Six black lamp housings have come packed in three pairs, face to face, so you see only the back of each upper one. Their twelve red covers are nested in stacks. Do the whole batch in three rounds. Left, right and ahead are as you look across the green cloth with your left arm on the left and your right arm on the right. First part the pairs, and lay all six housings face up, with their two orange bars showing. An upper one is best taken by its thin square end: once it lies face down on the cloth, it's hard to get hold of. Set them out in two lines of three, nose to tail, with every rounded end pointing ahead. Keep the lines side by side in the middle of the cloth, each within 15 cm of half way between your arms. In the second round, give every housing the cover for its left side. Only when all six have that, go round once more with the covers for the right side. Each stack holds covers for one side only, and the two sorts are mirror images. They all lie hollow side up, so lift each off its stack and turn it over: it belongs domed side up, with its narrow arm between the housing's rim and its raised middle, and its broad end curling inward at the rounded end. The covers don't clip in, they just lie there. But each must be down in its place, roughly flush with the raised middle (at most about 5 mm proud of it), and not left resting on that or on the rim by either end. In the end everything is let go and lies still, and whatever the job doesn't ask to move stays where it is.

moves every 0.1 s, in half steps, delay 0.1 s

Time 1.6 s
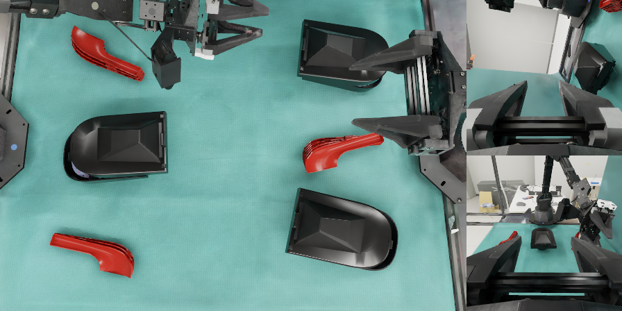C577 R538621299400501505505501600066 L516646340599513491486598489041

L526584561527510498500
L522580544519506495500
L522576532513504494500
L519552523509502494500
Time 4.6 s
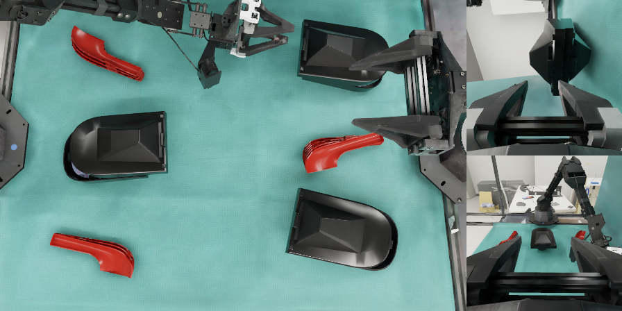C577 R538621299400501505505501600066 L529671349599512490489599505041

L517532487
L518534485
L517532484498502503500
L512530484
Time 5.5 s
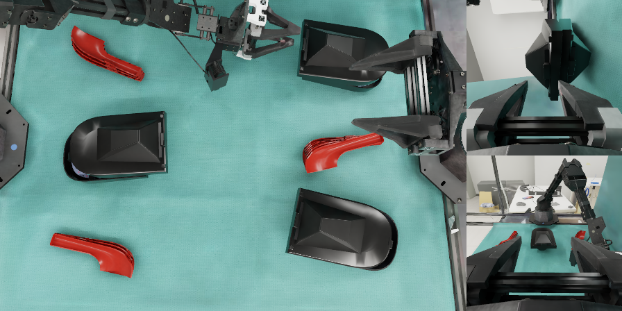C577 R538621299400501505505501600066 L532674349599512490489599504041

L503518488
L502510492
L499506497
hold
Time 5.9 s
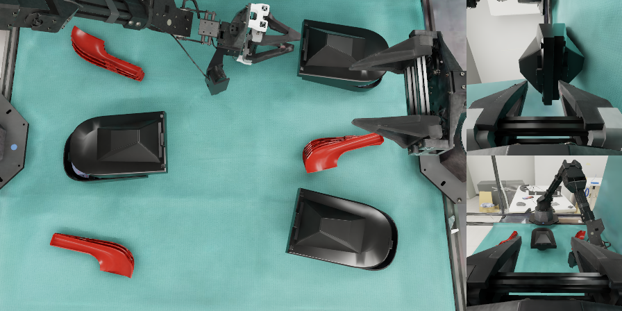C577 R538621299400501505505501600066 L533676347599513489487599504041

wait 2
L498504499
L499508497
L499508497
L499504497
hold
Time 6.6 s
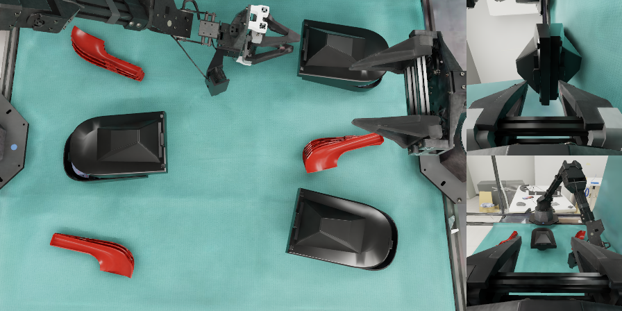C577 R538621299400501505505501600066 L533677347598513489487599504041

hold
L499502497
L499502497
hold
L505502499
L511504497
L515502498
L517498499
L519500500
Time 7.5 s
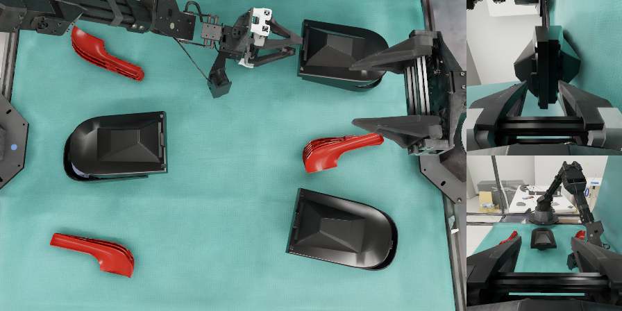C577 R538621299400501505505501600066 L534678346598513489487599504041

L518500501
L513498501
L507498504
L504498505497498501460
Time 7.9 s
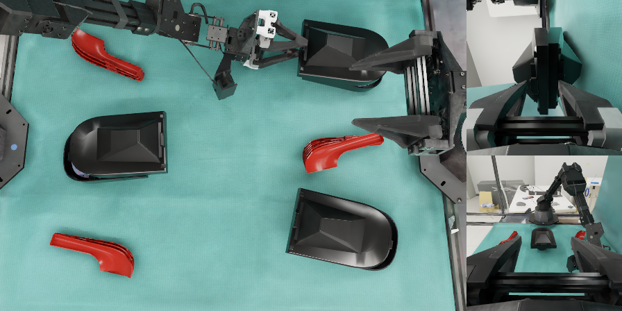C577 R538621299400501505505501600066 L536678346598513488487599505041

L504496505497498501460
L504496505498498499473
L501502505499498502480
L500502504499498502480
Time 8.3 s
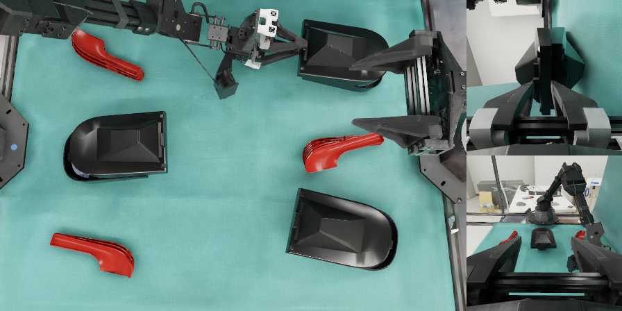C577 R538621299400501505505501600066 L537677346599512489488599504021

L501502503499498502480
hold
hold
hold
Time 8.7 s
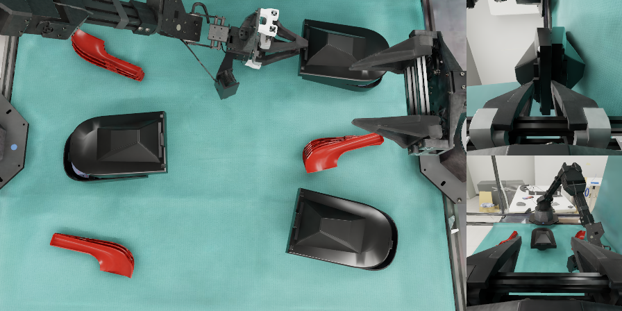C577 R538621299400501505505501600066 L537677346599512489488599503021

hold
L496484502
L493466503
L488436504
L482410503
L474380501503496499490
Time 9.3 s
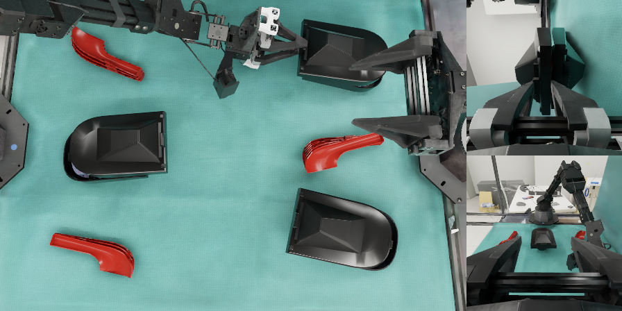C577 R538621299400501505505501600066 L536675345598516489484599502021

L468362502503490499490
L446364488503472511490
L429378471502456524490
L433396476503448537490
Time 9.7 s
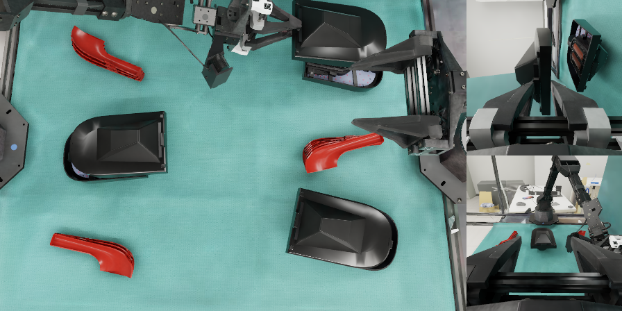C577 R538621299400501505505501600066 L529659346597524501476597500021

L444416485502448546490
L455438501501458545490
L466454498498476534490
L471448494493484538490
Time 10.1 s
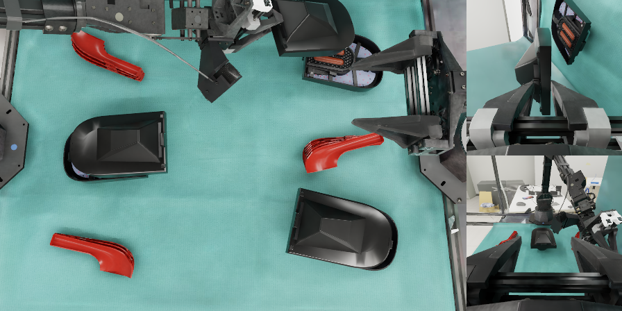C577 R538621299400501505505501600066 L520650344580553528447584492021

L464438471484492549490
L456426452483498558490
L450420437490518559490
L445420433495534558490
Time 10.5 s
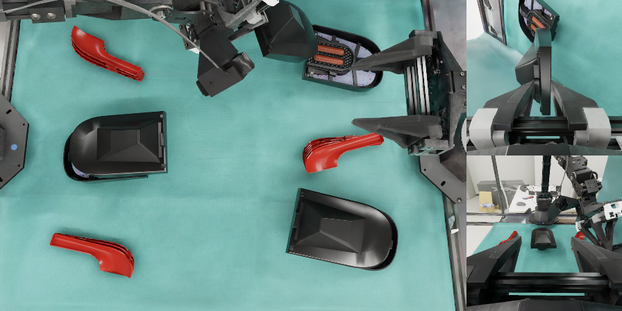C577 R538621299400501505505501600066 L513646339558578525423562484021

L446424446505548553490
L453430462511556547490
L462446482517562541490
L470464496518564539490
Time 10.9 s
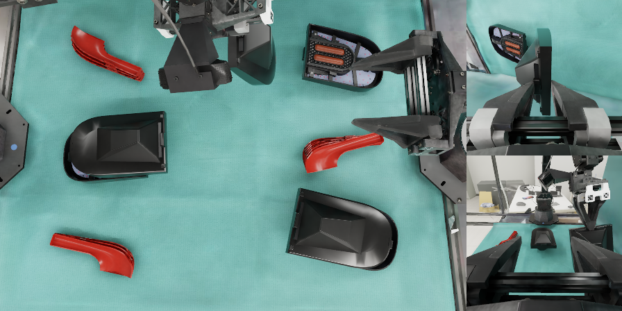C577 R538621299400501505505501600066 L504636330534593514406532511021

L478480510522564537490
L481484516525566536490
L486492522526566537490
L488500523527564540490
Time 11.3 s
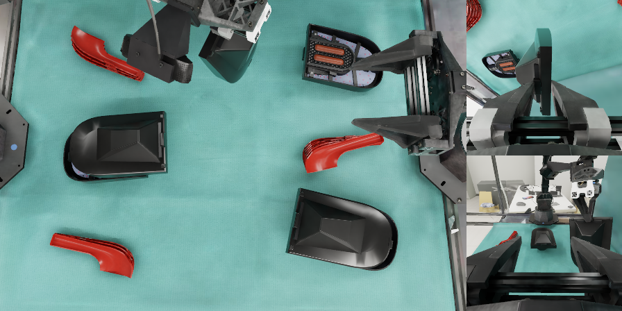C577 R538621299400501505505501600066 L498633331515597516417504556021

L494514522530558544490
L496524521535554547490
L507536519543550549490
L515542514550546549490
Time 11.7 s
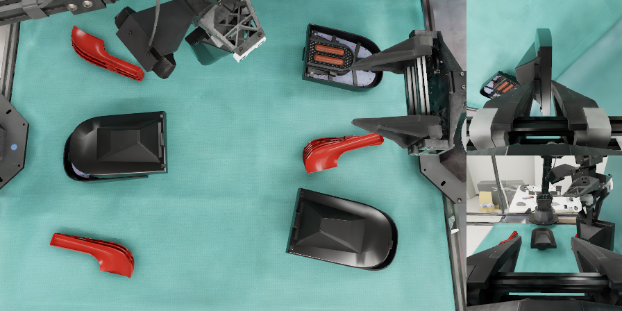C577 R538621299400501505505501600066 L497638333499596530440476576021

L526546507557540544490
L535544500564536541490
L545540488570536535490
L552538480572538532490
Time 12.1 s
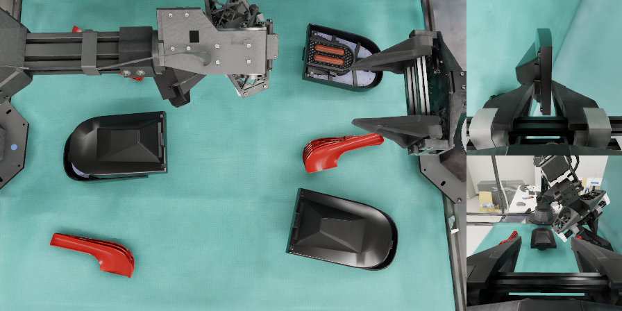C577 R538621299400501505505501600066 L501648334486579560468439573021

L556544469570542527490
L558556458569544526490
L546572467556536520490
L536584475543528514490
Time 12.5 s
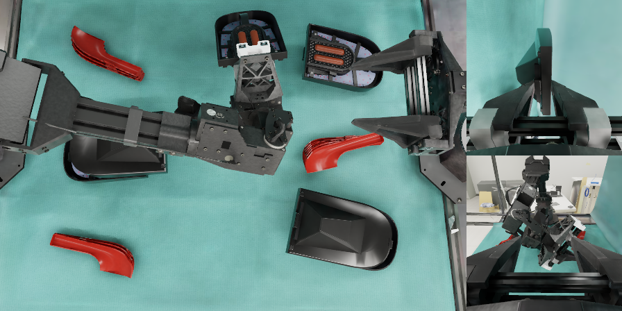C577 R538621299400501505505501600066 L510659327494549587493413548021

L520572494525516508490
L509556505515508507490
L503522511509504505490
L501502510507504504490
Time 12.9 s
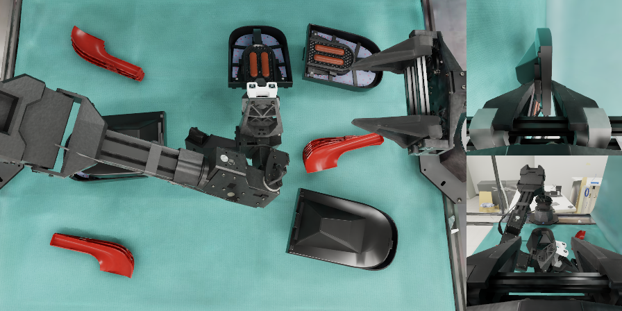C577 R538621299400501505505501600066 L513673324500538592499408538021

L501490510508504502490
L501488510508504502490
L501486510507502504490
L500486507507502504490
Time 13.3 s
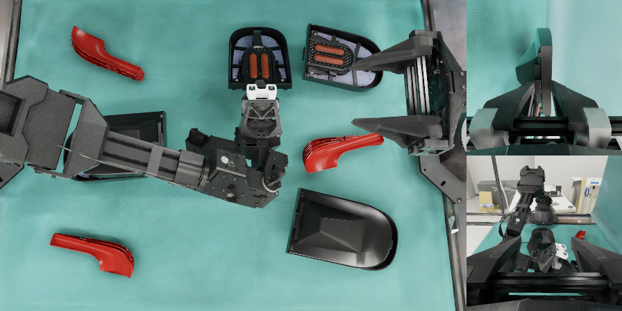C577 R538621299400501505505501600066 L513674324501537593499407537021

L500488507505502503490
L499492506
L500494504
L500496504
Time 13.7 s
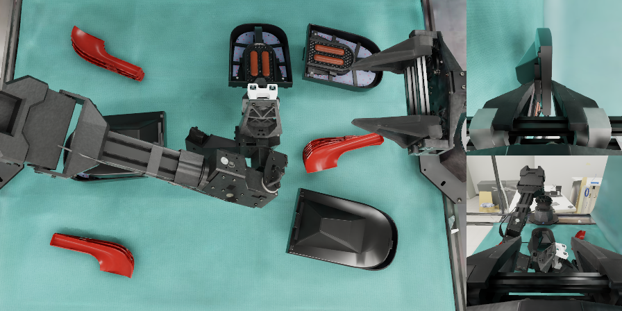C577 R538621299400501505505501600066 L513673325501535594502406535021

L500496504
L501496503
L499496502
hold
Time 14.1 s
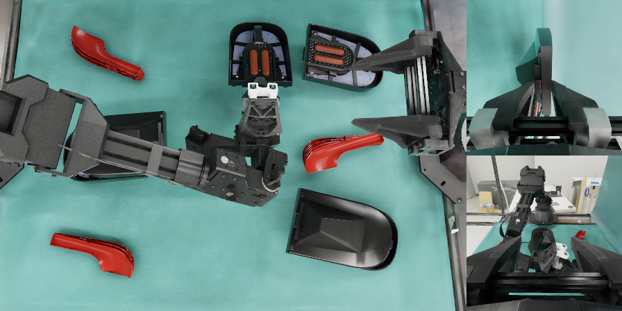C577 R538621299400501505505501600066 L513673325501535594502406535021

L500496500
L500496500
L500496500
L500496500
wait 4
L503496499
L503496499
hold
L501512505
L500526512
L499538513
L497546512501498503490
L497550510
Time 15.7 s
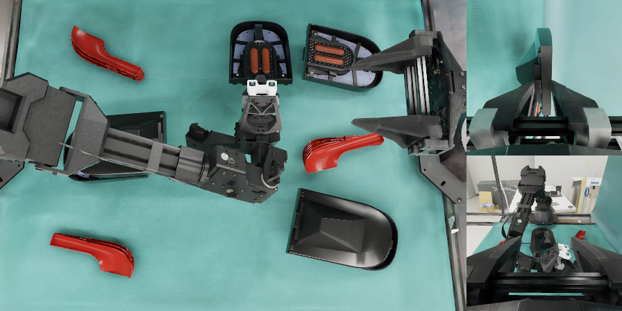C577 R538621299400501505505501600066 L513674327502535594500406535021

L497550505500500507490
L499546502
L497544501
L498542499
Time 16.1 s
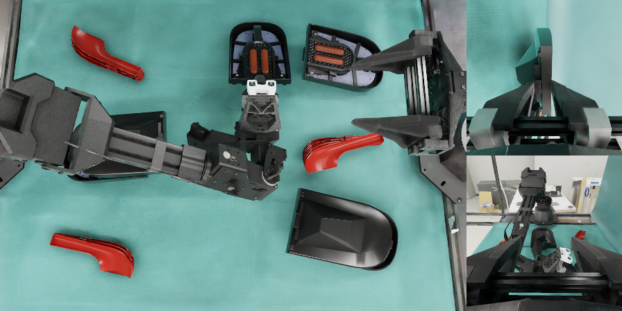C577 R538621299400501505505501600066 L513677328501536593500407536021

L498536499
L498532499
L496532500
L497532501498500503490
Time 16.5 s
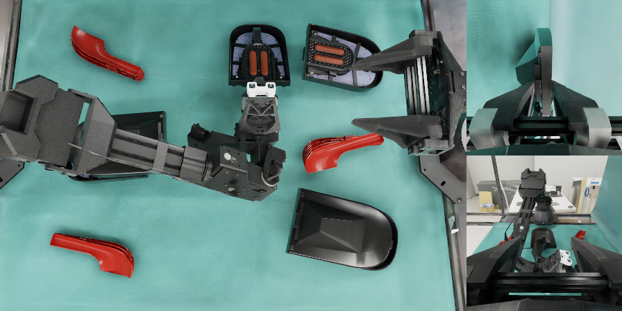C577 R538621299400501505505501600066 L513679328501536593501407536021

L497532501495500504514
L496534502493500503511
L493534503492498505527
L493532503492498505519
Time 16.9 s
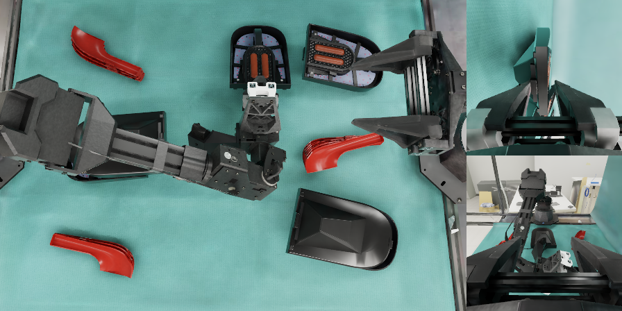C577 R538621299400501505505501600066 L514680328502537593500407537034

L492530505491498504528
L495528504491500504518
L494524506495500504510
L495518501
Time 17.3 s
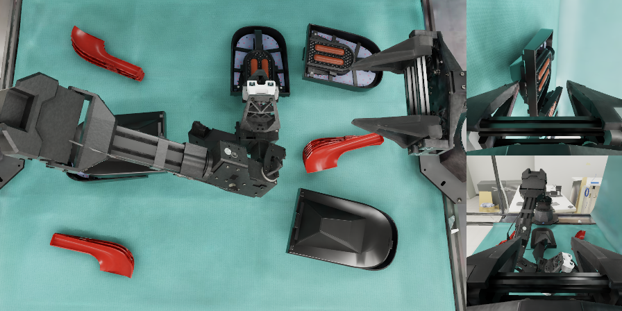C577 R538621299400501505505501600066 L514682329502541591500409541065

L495516497
L496516495
L496516495
L495514497
L497512498
